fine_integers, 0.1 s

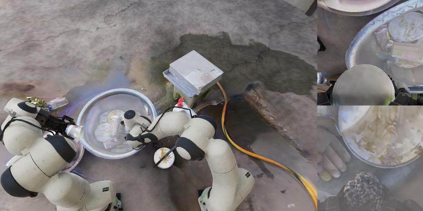R 410 159 40, -1 0 -100, 45 -89 0, 55. L 361 488 291, -13 -68 -73, 99 -10 -8, 77. Camera -110 9 1282, 55 -2 -84, -4 -100 0
40991,15941,4021,-30547,-7272,127,5483,36088,48780,29057,18762,17576,-8260,7710

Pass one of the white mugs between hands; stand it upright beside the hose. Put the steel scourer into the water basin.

41279,16314,3681,-30547,-7309,3,1884,36263,48949,28859,18790,17595,-8256,3703
